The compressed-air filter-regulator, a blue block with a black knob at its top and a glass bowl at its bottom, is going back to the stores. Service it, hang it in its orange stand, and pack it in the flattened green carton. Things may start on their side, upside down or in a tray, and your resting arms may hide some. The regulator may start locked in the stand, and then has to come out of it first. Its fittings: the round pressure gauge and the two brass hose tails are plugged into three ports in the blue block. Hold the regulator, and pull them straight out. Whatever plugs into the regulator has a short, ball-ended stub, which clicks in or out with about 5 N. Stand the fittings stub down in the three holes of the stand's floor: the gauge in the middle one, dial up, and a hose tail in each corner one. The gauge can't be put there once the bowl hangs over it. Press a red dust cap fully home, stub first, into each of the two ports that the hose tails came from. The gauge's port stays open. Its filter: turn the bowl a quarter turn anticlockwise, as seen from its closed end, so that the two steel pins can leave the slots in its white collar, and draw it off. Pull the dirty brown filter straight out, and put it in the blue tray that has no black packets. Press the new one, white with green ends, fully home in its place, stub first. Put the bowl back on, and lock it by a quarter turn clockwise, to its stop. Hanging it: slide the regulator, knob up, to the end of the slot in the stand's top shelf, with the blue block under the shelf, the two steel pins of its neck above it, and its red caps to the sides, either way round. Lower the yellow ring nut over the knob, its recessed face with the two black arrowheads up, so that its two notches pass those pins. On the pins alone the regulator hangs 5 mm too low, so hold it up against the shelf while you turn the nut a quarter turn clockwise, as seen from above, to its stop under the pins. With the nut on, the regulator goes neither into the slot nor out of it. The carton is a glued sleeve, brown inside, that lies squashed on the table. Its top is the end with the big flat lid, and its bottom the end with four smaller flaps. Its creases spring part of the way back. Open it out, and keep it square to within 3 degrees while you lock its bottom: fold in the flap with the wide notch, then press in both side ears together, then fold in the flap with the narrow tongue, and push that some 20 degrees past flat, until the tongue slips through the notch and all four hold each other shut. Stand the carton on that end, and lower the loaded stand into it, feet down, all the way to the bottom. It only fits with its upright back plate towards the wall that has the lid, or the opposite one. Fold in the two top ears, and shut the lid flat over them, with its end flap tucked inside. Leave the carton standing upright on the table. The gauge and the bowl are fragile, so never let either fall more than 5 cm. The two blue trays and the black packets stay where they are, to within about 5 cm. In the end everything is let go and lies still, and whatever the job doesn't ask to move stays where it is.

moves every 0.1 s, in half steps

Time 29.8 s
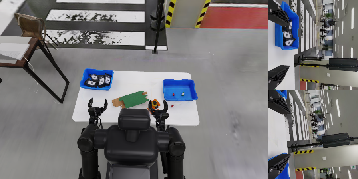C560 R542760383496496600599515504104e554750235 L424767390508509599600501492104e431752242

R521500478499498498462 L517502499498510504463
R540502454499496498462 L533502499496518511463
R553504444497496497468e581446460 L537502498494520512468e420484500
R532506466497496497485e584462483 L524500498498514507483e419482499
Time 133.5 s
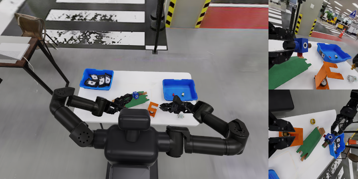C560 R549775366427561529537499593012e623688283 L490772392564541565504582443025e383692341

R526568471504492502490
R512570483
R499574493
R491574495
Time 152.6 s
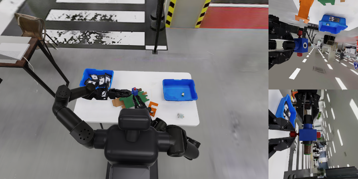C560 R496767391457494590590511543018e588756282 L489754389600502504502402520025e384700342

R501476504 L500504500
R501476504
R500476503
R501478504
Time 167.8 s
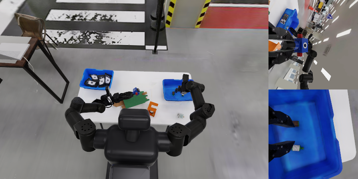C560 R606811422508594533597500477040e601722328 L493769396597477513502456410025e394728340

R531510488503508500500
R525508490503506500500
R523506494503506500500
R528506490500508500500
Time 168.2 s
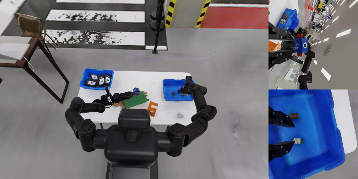C560 R612813420510593534596500473040e603723325 L493769396597477513502456410025e394728340

R522504492501506502500
R519504495503506500500
R518506493
R512504496500504500500
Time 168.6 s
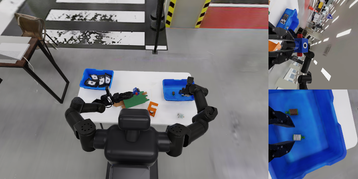C560 R615814419511593535595500469040e604723324 L493769396597477513502456410025e394728340

R517502496
R517504496502504499500
R513502497
R505502496
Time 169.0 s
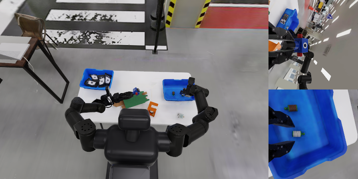C560 R618814418513593535595499468040e604723324 L493769396597477513502456410025e394728340

hold
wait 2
R503524510501502502500
R508550519
R505556516
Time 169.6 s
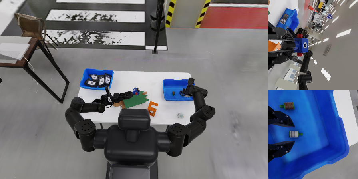C560 R618821421512593536594500467040e600725327 L493769396597477513502456410025e394728340

R506544513
R506522508500502500460
R504506502500502500460
R503498500500500500471
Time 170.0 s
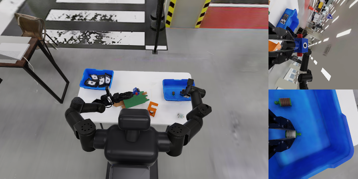C560 R619825423512593536594500466022e596725331 L493769396597477513502456410025e394728340

R500498500500500500479
R500500500500500500479
R502500499500500500479
R502478499
R502456499
R500442503
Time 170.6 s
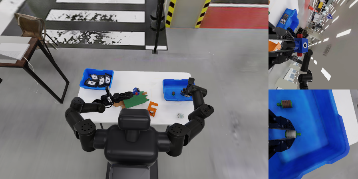C560 R619819422513593535594500466022e599724329 L493769396597477513502456410025e394728340

R497442505
R498464507
R499486506
hold
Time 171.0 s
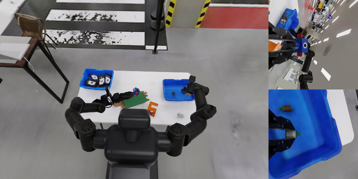C560 R619813423512593536594500466022e602722327 L493769396597477513502456410025e394727341

hold
R472490492503490497490 L498498501502506509490
R445478483508480494490 L498496504502514519490
R438480481509478495490 L497496505502514519490
R437482479509476495490 L498496504502514519490
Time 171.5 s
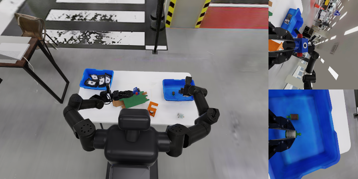C560 R610810420511590542598498478022e607722319 L493768396599488504499458409025e393722343

R435478478509474492490 L498500501501514523490
R440480480508478494490 L497496505501512520490
R437480479509478495490 L495496504502514519490
R437476479509476495490 L496500501502516522490
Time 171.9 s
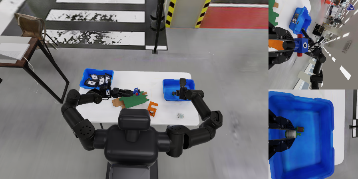C560 R598805416507587549600495494022e612721311 L492767397600503494496458409025e392714346

R441478478508478494490 L497498505501514520490
R441478481509478492490 L499496506502514519490
R435478478509474492490 L500498503502514522490
R440482477508476494490 L498496504501514520490
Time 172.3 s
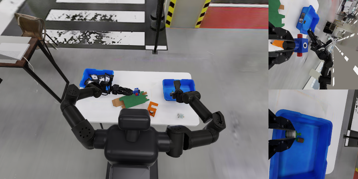C560 R586800412503583556599489511022e615719307 L492766398597517484492458409025e394706349

R438480478508478494490 L498496504502514519490
R434480476508476494490 L498500504502514522490
R438480478509478495490 L498498504501514520490
R440480477509478495490e503504485 L498496504502514519490
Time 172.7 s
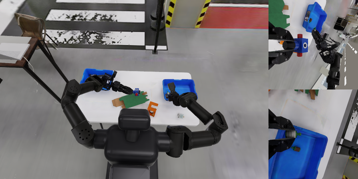C560 R573795408498579561595483525022e616717304 L492765398592530475489458410025e397699353

R436480475508476494490e501506489 L498500504502516522490
R438478481506478495490 L497500505501514520490
R438476481509478495490 L498498507501512520490
R437474479511476494490 L494500505502514522490
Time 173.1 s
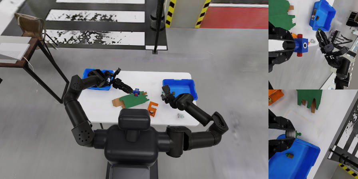C560 R561790404491575565589477539022e617718303 L491765399584543466485457411025e403694356

R440480477508476494490 L498498504502514519490
R440480477508478494490 L497498505501514520490
R435476478509476492490 L494500505501514523490
R437478479509478495490 L498498507504512520490
